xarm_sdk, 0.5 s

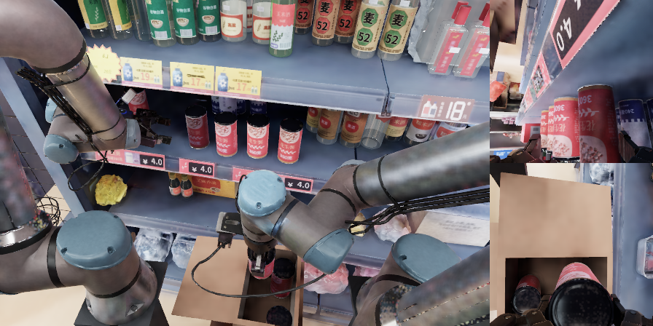R 100 -12 -306, 24 -3 -97, 97 -8 25, 66. L 433 277 -211, 24 -90 -36, 96 26 0, 88. Camera -328 -6 373, 74 6 -67, 8 -100 0
right.set_servo_cartesian([99.5, -11.9, -305.6, 165.8, 0.4, 85.1])
right.set_gripper_position(642)
left.set_servo_cartesian([433.5, 276.7, -211.3, -179.4, 69.2, 105.8])
left.set_gripper_position(850)

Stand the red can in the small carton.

right.set_servo_cartesian([99.5, -11.9, -305.4, 165.7, 0.4, 85.0])
right.set_gripper_position(249)
left.set_servo_cartesian([449.8, 286.7, -214.2, -179.4, 69.2, 106.8])
left.set_gripper_position(846)
